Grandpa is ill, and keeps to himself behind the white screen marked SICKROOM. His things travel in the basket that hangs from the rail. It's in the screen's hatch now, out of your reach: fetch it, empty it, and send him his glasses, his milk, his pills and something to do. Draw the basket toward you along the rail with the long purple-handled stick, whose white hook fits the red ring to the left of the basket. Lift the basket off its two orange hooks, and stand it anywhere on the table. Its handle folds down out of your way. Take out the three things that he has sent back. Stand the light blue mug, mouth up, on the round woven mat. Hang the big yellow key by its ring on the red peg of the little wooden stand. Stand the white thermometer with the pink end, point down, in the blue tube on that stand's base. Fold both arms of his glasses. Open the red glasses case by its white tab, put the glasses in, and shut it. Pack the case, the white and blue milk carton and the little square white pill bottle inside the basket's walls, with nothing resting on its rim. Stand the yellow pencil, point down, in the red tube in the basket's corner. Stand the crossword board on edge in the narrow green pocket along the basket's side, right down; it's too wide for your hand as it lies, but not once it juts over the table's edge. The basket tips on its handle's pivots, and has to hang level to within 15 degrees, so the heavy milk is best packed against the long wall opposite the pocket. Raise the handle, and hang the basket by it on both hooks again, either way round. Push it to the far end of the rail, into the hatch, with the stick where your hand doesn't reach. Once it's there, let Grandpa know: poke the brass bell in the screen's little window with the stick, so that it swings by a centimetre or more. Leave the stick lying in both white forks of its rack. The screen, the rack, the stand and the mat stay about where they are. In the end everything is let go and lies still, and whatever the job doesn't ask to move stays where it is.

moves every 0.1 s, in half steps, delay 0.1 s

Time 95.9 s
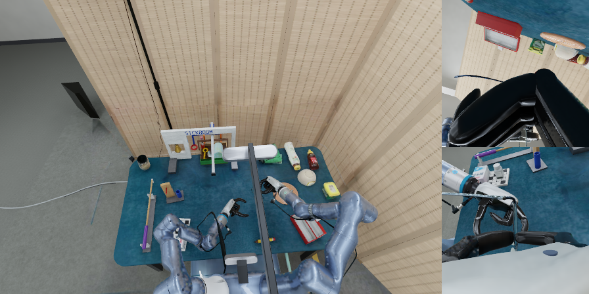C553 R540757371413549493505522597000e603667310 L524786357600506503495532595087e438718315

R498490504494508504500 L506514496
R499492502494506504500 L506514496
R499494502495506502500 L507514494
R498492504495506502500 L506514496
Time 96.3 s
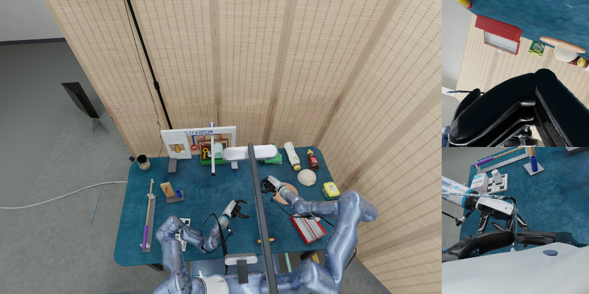C553 R540756371412547496510528596000e602664309 L525789356600506503495532595087e439721314

R499492502497504503500 L503510497
R499496502 L502504496
hold
hold
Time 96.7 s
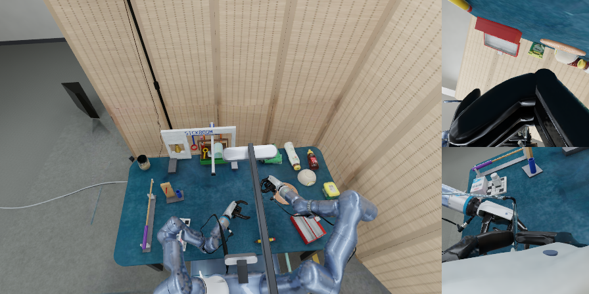C553 R540755372411546496511529595000e601663309 L526790356600506503495532595087e441722314

hold
L521496503
L541492508
L552488511
L550490512
L545484508
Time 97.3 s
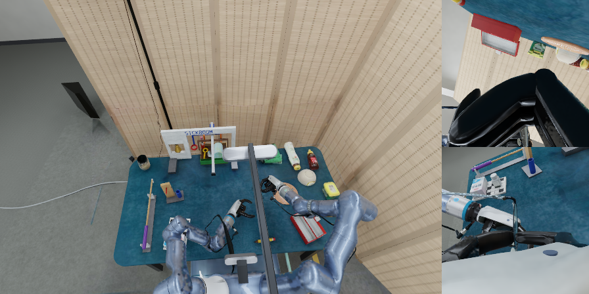C553 R540755372411546497511529595000e601663309 L535789358600506503495532595087e446722315

L541478506
L518464508
L495454506
L483450518
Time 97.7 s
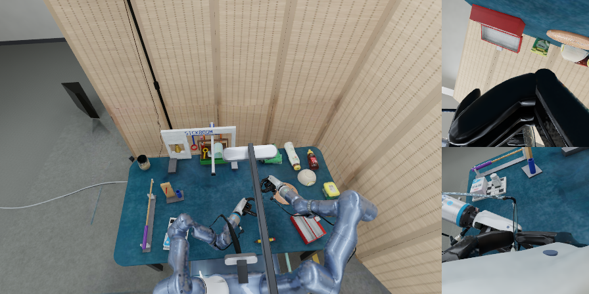C553 R540755372411546497511529595000e601663309 L539783358600506502496533594087e449719317

L486452525
L490456531
L493460534
L494468541
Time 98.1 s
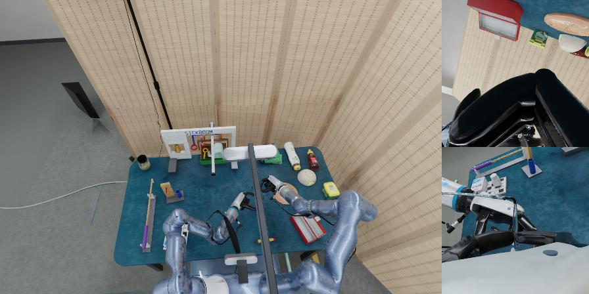C553 R540755372411546497511529595000e601663309 L537775363600506503495533594087e446712319

L497472545
L488484536
L478492528
L460490510
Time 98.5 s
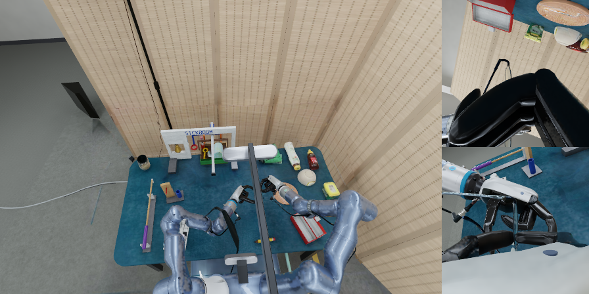C553 R540755372411546497511529595000e601663309 L535771370600506503496533594087e444707320

L446482497
L456446491
L472414494
L481396498
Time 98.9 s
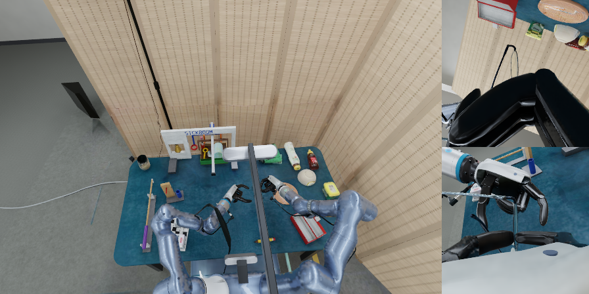C553 R540755372411546497511529595000e601663309 L526761369600506502496533594087e435698319

L480398495
L499414497
L518430499
L537462495
